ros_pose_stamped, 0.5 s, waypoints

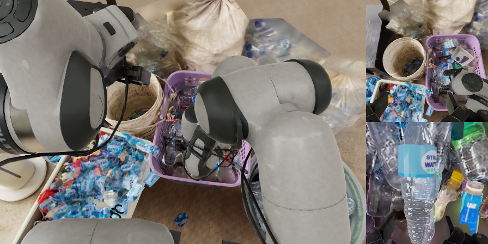R 399 68 274, 2 0 -100, 12 -99 0, 78. L 346 240 822, 45 2 -89, 1 -100 -1, 89. Camera 31 40 1287, 44 8 -89, 18 -98 0
right_pose: {position: {x: 0.3992, y: 0.0675, z: 0.2737}, orientation: {x: 0.998, y: 0.061, z: 0.008, w: 0.002}}
right_gripper: {position: 0.0781}
left_pose: {position: {x: 0.3458, y: 0.2398, z: 0.8221}, orientation: {x: -0.972, y: -0.004, z: -0.233, w: 0.008}}
left_gripper: {position: 0.0892}

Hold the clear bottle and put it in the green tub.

right_pose: {position: {x: 0.4050, y: 0.0709, z: 0.2398}, orientation: {x: 0.998, y: 0.063, z: 0.007, w: -0.003}}
right_gripper: {position: 0.0783}
